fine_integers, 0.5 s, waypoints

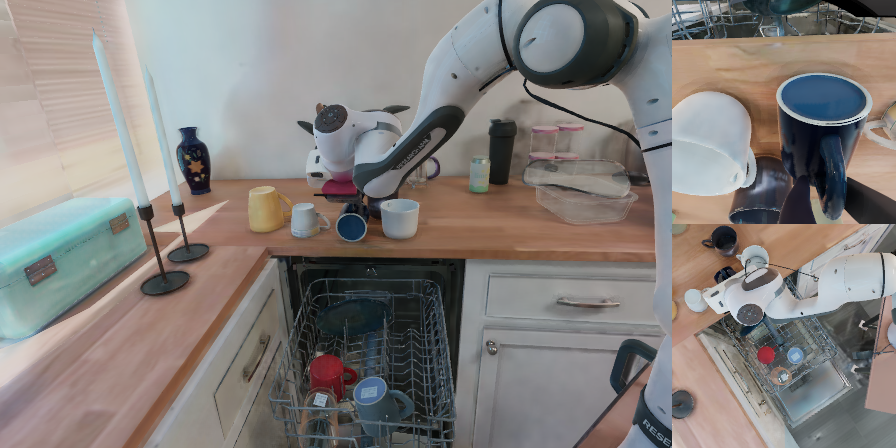R 749 -42 101, 45 -50 -74, 74 67 0, 26. Camera -39 569 446, 76 -53 -38, -59 -80 -6
74898,-4222,10143,9852,22306,-3847,2582

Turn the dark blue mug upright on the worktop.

74364,-3043,10682,11229,26621,-1455,2660
